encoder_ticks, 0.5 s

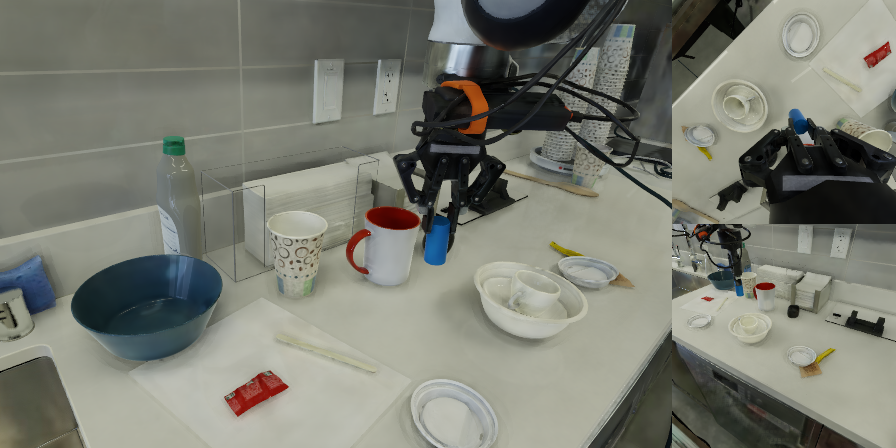R joints -10 -1 15 -130 -1 128 43, 508 46 159, -2 -2 -100, 59 81 -3, 29. Camera 221 490 396, 66 -61 -44, -65 -76 6
1939,2034,2219,567,2034,3505,2538,29

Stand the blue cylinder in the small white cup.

1911,1930,2164,456,2074,3524,2411,0
